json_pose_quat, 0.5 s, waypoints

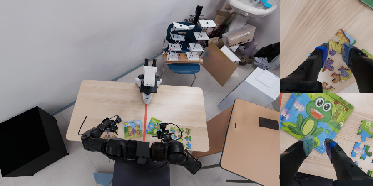R 197 -133 95, 49 11 -87, 23 -97 1, 20. L 217 249 41, 12 -13 -98, -79 -62 -1, 20. Camera -101 25 1319, 46 3 -89, 7 -100 1
{"right": {"position": [0.197, -0.133, 0.095], "rotation": [0.026, -0.959, -0.113, -0.257], "gripper": 0.020}, "left": {"position": [0.217, 0.249, 0.041], "rotation": [0.034, 0.896, -0.436, 0.084], "gripper": 0.020}}

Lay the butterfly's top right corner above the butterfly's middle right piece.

{"right": {"position": [0.196, -0.134, 0.095], "rotation": [0.024, -0.960, -0.114, -0.256], "gripper": 0.021}, "left": {"position": [0.232, 0.110, 0.040], "rotation": [0.005, 0.992, -0.071, 0.099]}}
